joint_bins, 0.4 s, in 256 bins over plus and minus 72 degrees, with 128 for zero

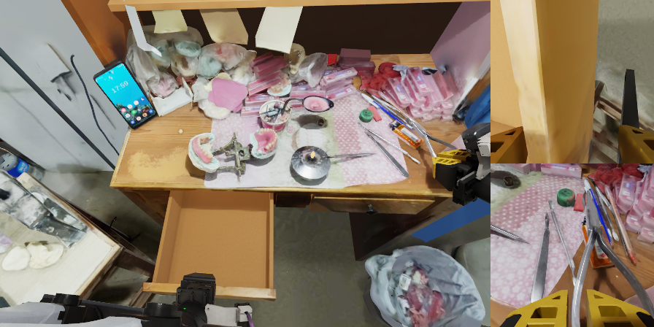R joints -19 91 30 21 -42 -36, 364 -318 222, 75 45 -48, 56 -82 10, 7. L joints -88 91 28 -25 -21 0, 67 116 116, 37 -2 -93, -93 -5 -37, 57. Camera 56 -1 707, 48 11 -87, 12 -99 -6

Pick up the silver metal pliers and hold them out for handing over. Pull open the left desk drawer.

128 128 128 128 128 128 0 137 114 133 103 128 133 154
